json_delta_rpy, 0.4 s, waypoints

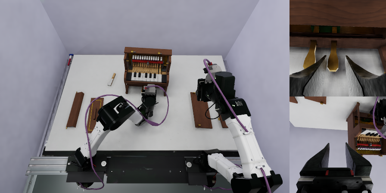R 288 -252 276, 80 15 -59, -18 98 0, 36. L 435 -20 46, 100 -6 -7, -6 -100 4, 30. Camera -159 19 971, 51 -1 -86, 1 -100 1

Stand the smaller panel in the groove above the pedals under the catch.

{"right": {"position": {"x": 0.0, "y": 0.0, "z": 0.1}, "grip": 0.39}, "left": {"position": {"x": -11.1, "y": -0.3, "z": -8.0}, "rotation": {"roll": 1.3, "pitch": 1.8, "yaw": -0.5}, "grip": 0.33}}
